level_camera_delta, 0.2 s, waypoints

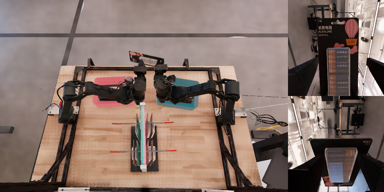R 66 788 555, -6 2 100, 0 100 -2, 50. L -25 784 544, 5 1 100, 2 -100 1, 79. Camera 1026, -1 91 42, 100 1 0

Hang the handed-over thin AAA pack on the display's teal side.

R500500500500500500458 L503501508500501499501
